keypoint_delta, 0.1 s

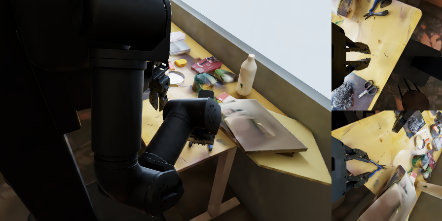R 128 755 653, 10 86 49, 97 1 -22, 38. L -30 745 823, 1 100 1, -82 1 58, 15. Camera 783, 0 68 74, 100 0 0

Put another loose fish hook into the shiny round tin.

R501497500497501501505500499 L497504498495500500503500495
